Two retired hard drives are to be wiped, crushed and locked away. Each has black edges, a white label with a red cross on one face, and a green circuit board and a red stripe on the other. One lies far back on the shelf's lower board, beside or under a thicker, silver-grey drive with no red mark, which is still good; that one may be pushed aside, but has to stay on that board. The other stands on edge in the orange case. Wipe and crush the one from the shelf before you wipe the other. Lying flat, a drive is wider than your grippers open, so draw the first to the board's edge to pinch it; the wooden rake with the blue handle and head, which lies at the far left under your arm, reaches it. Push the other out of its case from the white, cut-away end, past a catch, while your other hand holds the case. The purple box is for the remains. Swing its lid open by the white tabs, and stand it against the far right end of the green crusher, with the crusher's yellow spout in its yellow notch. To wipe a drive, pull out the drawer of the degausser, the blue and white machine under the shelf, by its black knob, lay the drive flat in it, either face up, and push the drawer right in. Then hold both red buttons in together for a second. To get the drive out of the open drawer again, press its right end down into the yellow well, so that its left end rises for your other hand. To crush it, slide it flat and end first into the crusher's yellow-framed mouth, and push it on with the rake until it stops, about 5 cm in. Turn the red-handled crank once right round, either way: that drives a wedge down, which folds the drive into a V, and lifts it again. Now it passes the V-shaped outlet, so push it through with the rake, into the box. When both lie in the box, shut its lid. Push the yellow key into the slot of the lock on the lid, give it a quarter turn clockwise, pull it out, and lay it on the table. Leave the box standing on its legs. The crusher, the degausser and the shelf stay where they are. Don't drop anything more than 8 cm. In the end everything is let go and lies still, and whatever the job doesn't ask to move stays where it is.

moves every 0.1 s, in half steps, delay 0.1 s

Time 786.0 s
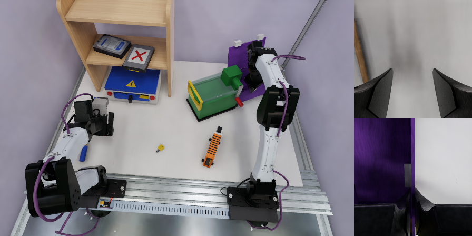C558 R595699409544588518540499408004 L426712365508577564599500488058

R491504477490498501497 L542458602518492501500
R491504477490498501497 L533460588518492501500
R493504476490498501497 L533460588520492501495
R493504476490500501497 L536458592520492499495
R493504476490500501497 L544458599520494499500
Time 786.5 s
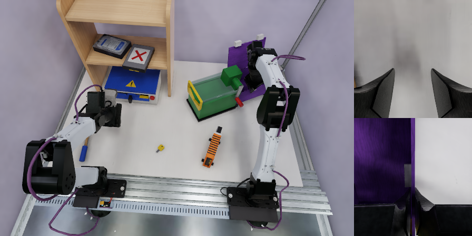C558 R595699409544588519540499408004 L434711376507575566599501488051

R493504476490498501497 L538460590518494499500
R493504476490500501497 L533460580518494499495
R493504476490500501497 L526462573518494499495
R493504476490500501497 L526464569516494499500
R493504476490500501497 L526466563516494499500
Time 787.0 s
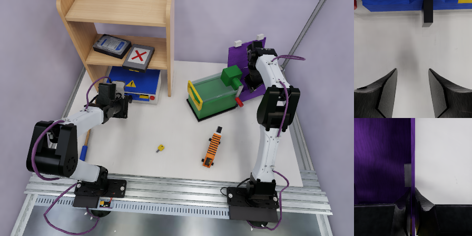C558 R595699409544588519540499408004 L441709387508573568599502486045

R493504478490500501497 L521466557514494499500
R493504478490500501497 L517466551514494497500
R493504476490500501497 L513468549512494497500
R493504476490500501497 L513470545512496497500
R493504478490500501497 L515470545512496499500
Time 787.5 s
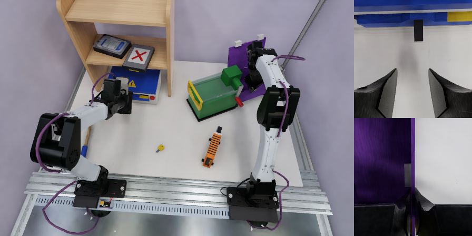C558 R595699409544588519540499408004 L445708392508572569599502487045

R493504478490500501497 L517470543512496499500
R493504478490500501497 L515470541512496499500
R493504476490500501497 L508470538512496499500
R493504478490500501497 L504472532512496497500
R493504478490500501497 L504472530512496497500
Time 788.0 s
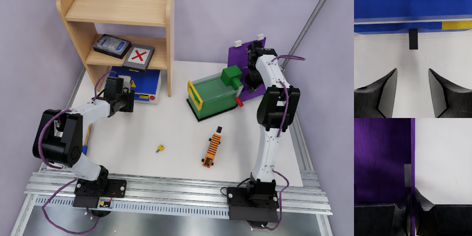C558 R595699409544588519540500408004 L447708394509571570599502486045

R493504478490500501497 L504472530512496497500
R493504478490498501497 L504474528510496497500
R493504478490500501497 L502476526510496499500
R493504478490500501497 L501482520508496500500
R493504478490500501497 L500494508
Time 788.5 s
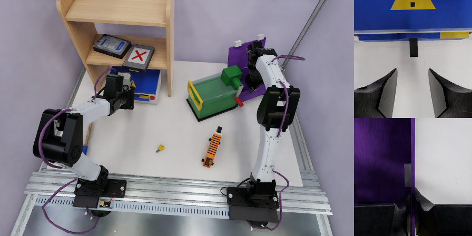C558 R595699409544588519540500408004 L447705397508568573599502487045

R493504478490500501497
R493504478490500501497
R493504478490500501497
R493504478490500501497
R493504478490500501497
R493504478490500501497
R493504476490500501497
R493504480492500500517 L503516514
R495502484494500500517 L506530530500500500500
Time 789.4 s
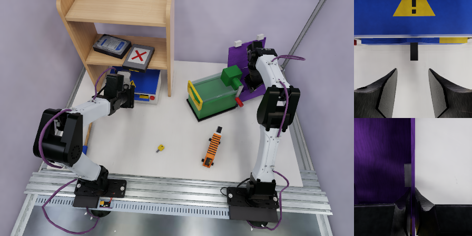C558 R595699408544588519540499408004 L447704398507567574599502488045

R495502488498500500535 L509540544502500500494
R511488515514506497522 L509536554506500500494
R526482526520510497525 L507510546510500499495
R525480541526512496512 L506490536512500499500
R525480543526512496508 L503478524512500499500
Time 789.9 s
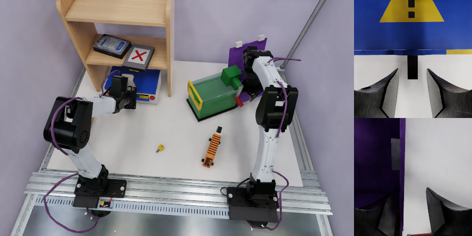C558 R591702401542590510545489412046 L448714403507569572599502488039

R523480549528512498500 L503478518510500499500
R521482551528512498500 L501482514508500500500
R521482551528512498500 L501484510
R521482551528512498500 L500488508504500500462
R519482549528512498500 L500490506502500500462
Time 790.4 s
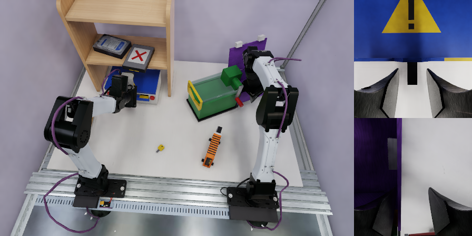C558 R591702400542590510545488412050 L448713405507567574599502489032

R515482549528510498500 L500492504502500500475
R513484545524508499500 L500492504502500500490
R508488530516504497500 L500494502502500500490
R506492508 L500494502502500500490
R512464495502498502500 L502494502
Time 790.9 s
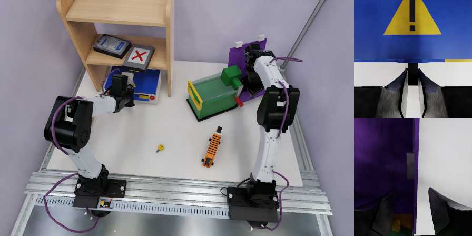C558 R592701407543588519541500409050 L448712406507566575599502489012

R519436487502496508500 L502494502
R523410483505494512500 L500494502
R517422479503494512500 L500494502
R511430457496488508500 L500494502
R504444438490484505500 L500494502
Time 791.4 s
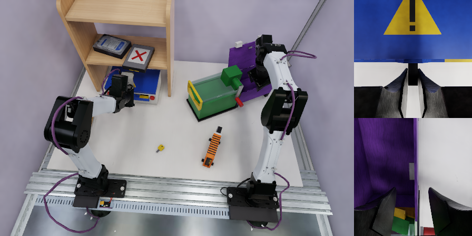C558 R597688409540587527538511408050 L448712406507566575599502489012

R505446426486480503500 L502494502
R506464434484484503500 L500494502
R486476437486472501500 L498496472
R462488442488462499500 L494496442
R453502449488458499500 L492496432
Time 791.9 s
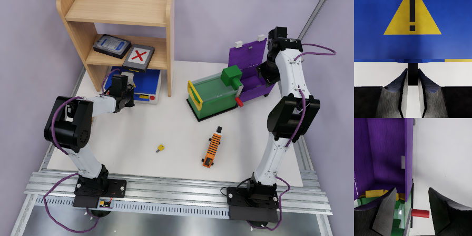C558 R600675401539586532543514411050 L448712405507566574599502489012

R444490461496454496500 L491496414
R430486476504450496500 L491496414
R433498482502452496500 L492496426
R429500484502450496500 L491496422502500500490
R431498486504450496500 L491496422
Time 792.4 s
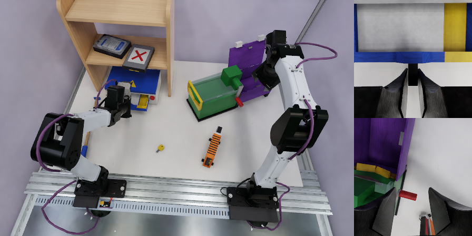C558 R592670393533584542561515422050 L446713389507568573599502489012

R437504488500454496500 L492496430
R431502484502452496500 L491496424
R429498486504450494500 L491496424
R437508484502454494500 L492496434
R429506482504448494500 L493496458
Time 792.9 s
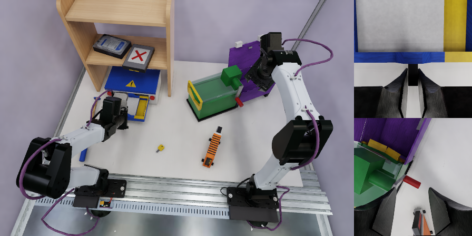C558 R583666390524581554577518439050 L445713374507569572599502489012

R423504483506444494500 L497494488
R500500500500500500500 L500500500500500500490
R500500500500500500500 L500500500
R512506507498508500500 L500500504
R502520502492500498500 L500500506
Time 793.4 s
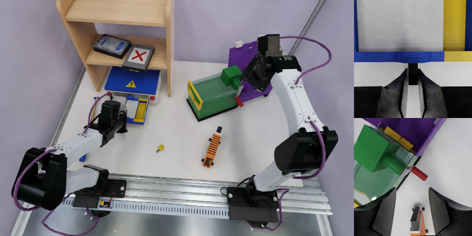C558 R577662388518576562584521450050 L445712371507568573599502489012

R496522500492498498500 L500500508
R496522500492498498500 L500500508
R472530494496482494460 L500500508500500500532
R449536485500466492460 L500500508500500500532
R430544476505452490461 L500502508500500500528
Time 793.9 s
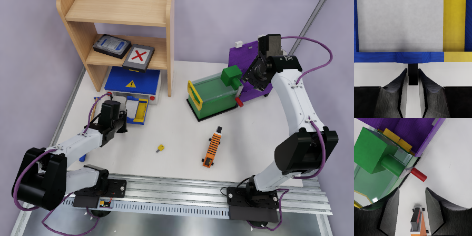C558 R577663388518576562584520450026 L445711372507567574599501489027

R414536475509442489489 L498516494
R409524484515436489495 L495526488492500502500
R409522490517436491500 L495522488492500502500
R417526493515440491500 L495492478
R423528493511446491500 L494460468496498500500
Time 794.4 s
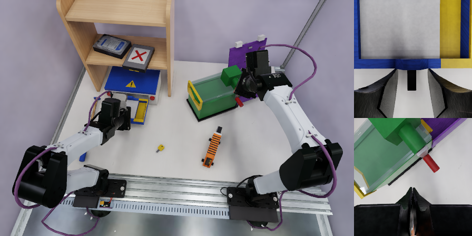C558 R565668381503572569596518477000 L445710374508566575599501489043

R430524494511450491500 L494430460
R446520497508460494500 L496436470
R447520493508462494500 L499436484498492498500
R445520491508460494500 L497448490494488498500
R437526488510456493500 L498436498494486496500
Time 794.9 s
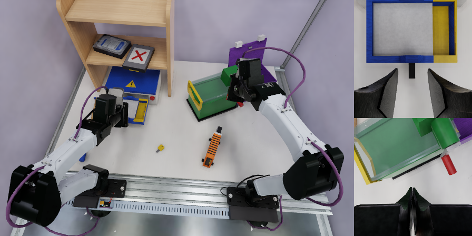C558 R557671380491568573599515499000 L445698372508563578599501489043

R445524489506462494500 L498442502498488496500
R445524489508462494500 L498438504498486494500
R443522489508462494500 L500442502496486494500
R437526486508456494500 L502430506498484494500
R447522487506462494500 L502442504500486496500
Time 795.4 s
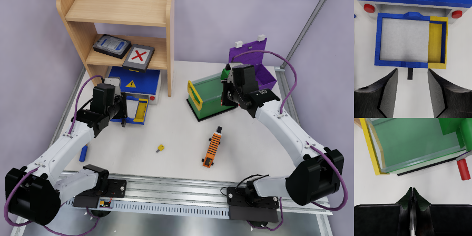C558 R550673377480565573598511516000 L446684376505560580600498495043

R447522489508462494500 L500444502500486496500
R445524485508462494500 L496444502498484496500
R437528482510456493500 L498428508498484494500
R445522485508462496500 L498440506500486494500
R437524482510456493500 L505454520505480488500
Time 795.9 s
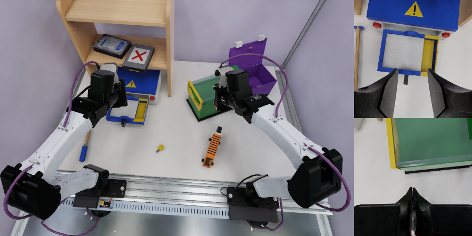C558 R543676375469563571594508534000 L447669380502556583600494502043

R427526478512450493500 L512470533509472483500
R435526480510456493500 L512480531507476486500
R428528476512450493500 L517478547517472481500
R424528477514448493500 L518474557526468474500
R437526480510454493500 L524474567534464468500
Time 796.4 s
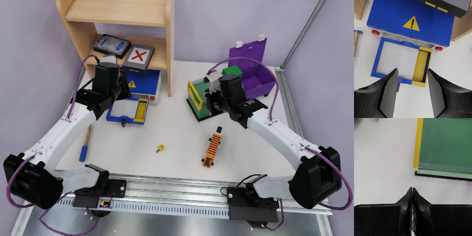C558 R534678373457560567585503552000 L450665386496552585598487513043

R451524485506466496500 L528480570536462466500
R472520494504478496500 L528484566536462464500
R480522495500484496500 L526492561534462462500
R482524493498486496500 L523494553534462460500
R482526493498486496500 L521492547535462458500
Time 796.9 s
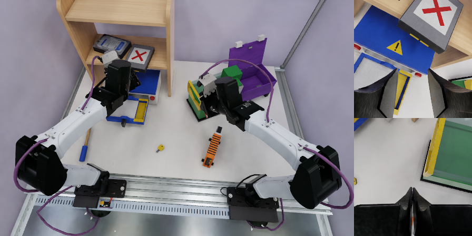C558 R529678372450558564578499562000 L456662399488537592590466525043

R484526493498488496500 L521492541535464458500
R488522495496492498500 L518492537535466456500
R494512496 L518494531535468456500
L516496525535468456500
L515496519535470454500
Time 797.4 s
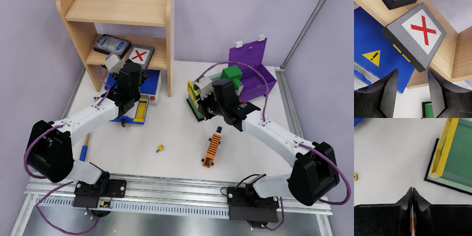C558 R527682371447560560575499567000 L462661407478522595574441531043

L513496515535470454500
L511498509533472454500
L508500506533472454500
L506504500533474454500
L504506496533476452500
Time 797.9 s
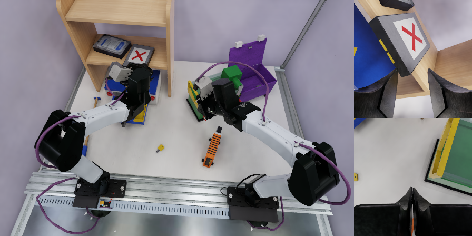C558 R527682371447559560574499567000 L466659411468510594552419526043

L504512492531476452500
L506514492531478452500
L505522490529480454506
L503528490528482460506
L501528490522484465505
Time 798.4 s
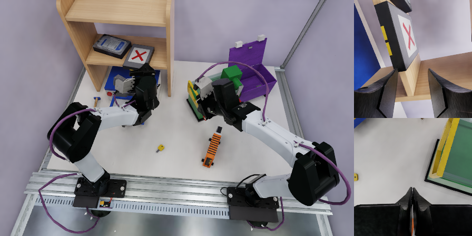C558 R527682371447559560574499567000 L468660411458501591525404513046

L501524490520486469505
L501520490518488473500
L503524490517490475500
L503528490513490477500
L502524492507494486500
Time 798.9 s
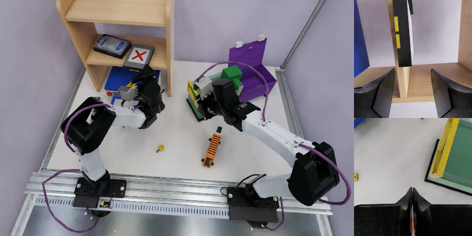C558 R527682371447559560574499567000 L469663410451498587506400501052

L500518492504496492500
L498514494
L500516494
L500520496494500504500
L502522496492502504500
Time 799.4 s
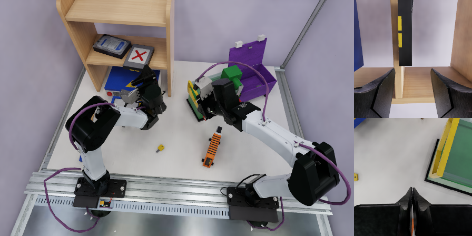C558 R527682371447559560574499567000 L468663409448496586499400495052

L502524496492502506500
L502522496492502506500
L502516498494502504500
L504510500494500504500
L502504502
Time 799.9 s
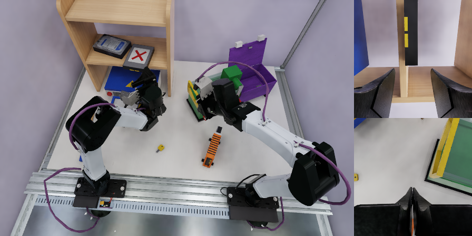C558 R527682371447559560574499567000 L468665409449498586501400498052

hold
hold
L500494502
L500492500
L500492500
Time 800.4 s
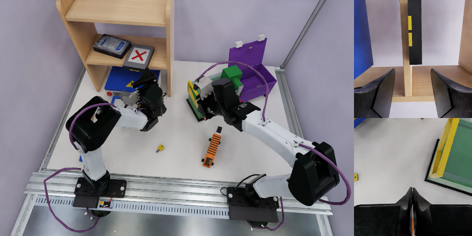C558 R527682371447559560574499567000 L468666409449499586503400500052

L500492500
L500492500
L500492502
L500492502
L500492502
L500492502
L500492502
L500494500
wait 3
L488496499498502498500
L478492497494504496500
L472492506494504498500
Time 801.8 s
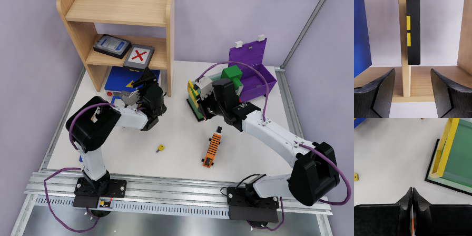C558 R527682371447559560574499567000 L468666409449499586502400500052

L471494514494504498500
L472508526494502502500
L476518532494502504500
L480512533496504504500
L482510537
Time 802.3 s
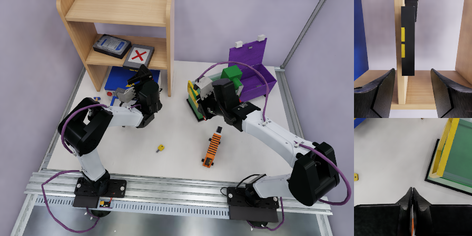C558 R527682371447559560574499567000 L464664411449501586500400500052

L484512539496504502500
L484512539496504504500
L490512529496504504500
L493514518496504504500
L497514512494502504460
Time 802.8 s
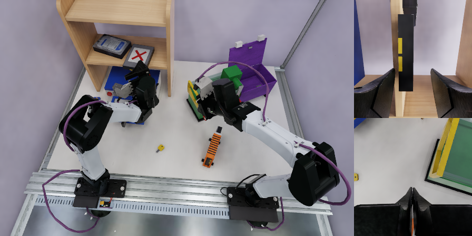C558 R527682371447559560574499567000 L461663416450500586499400500052

L499514510496502504460
L496514508496502504460
L496504508500502500481
L496498506500502500482
L496498506500500500482
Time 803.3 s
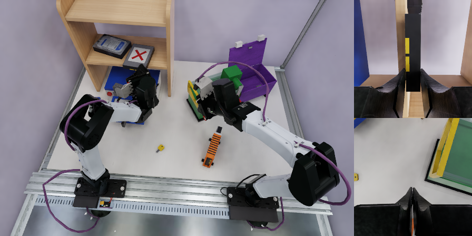C558 R527682371447559560574499567000 L461665417450502587501400502020

L498486498
L498474492
L494468462500506500490
L488464433500510500490
L480466407502516500490
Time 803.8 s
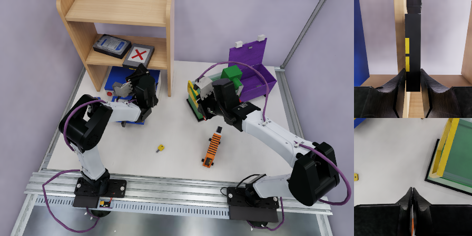C558 R527682371447559560574499567000 L461665416452503588502400504020

L475468393504518498490
L487470415508516496490
L491472418508526494490
L491474418509532491490
L487474413509536491490
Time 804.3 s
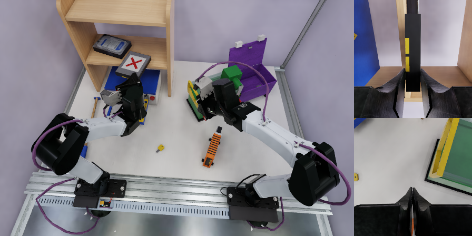C558 R527682371447559560574499567000 L456663401461504592505400507020

L479474411507544492490
L473476417508550494490
L470480432506556496490
L475482443504560498490
L489488459500566502490
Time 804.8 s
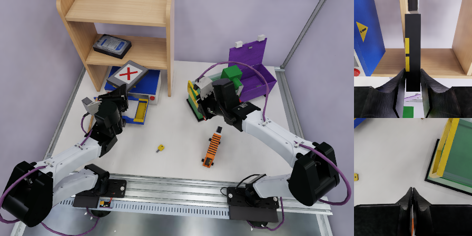C558 R527682371447559560574499567000 L447662386484506598505400507020

L504494466498572504490
L514498465498576506490
L520494463500580506490
R475512512502506502500 L524482462508578506490
R449524521504510502500 L528470466514574505490
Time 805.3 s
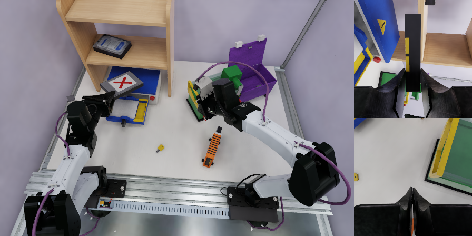C558 R527682371447559560575499567000 L437669382512519597508402518020

R428536530506514504500 L528458470520568507490
R414546537506518506500 L524450472525566511490
R415544545510522507500 L514454473527562512490
R417532551513524511500 L507464476525558513490
R415524553515526513500 L504482474521556513490
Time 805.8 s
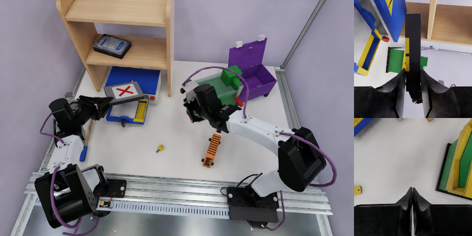C558 R514690373451560563578498563000 L436672378541522589512402518020

R415524553515526513500 L502494472517556513490
R417526551515526513500 L500502470515556511490
R415532547515524511500 L500512470513556509490
R417534547513524511500 L500522470510556507490
R419534545513524511500 L504528468508556506490
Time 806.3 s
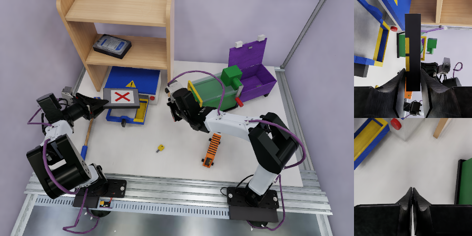C558 R499697380456554572584498554000 L431677377559525577523404513020

R418534543513524511500 L512528473506548500490
R420536541513526511500 L523526479506538494490
R420538541511526509500 L531518482505530488490
R429540544511524509500 L532510498505522484490
R441538544508522507500 L529502512507516484490
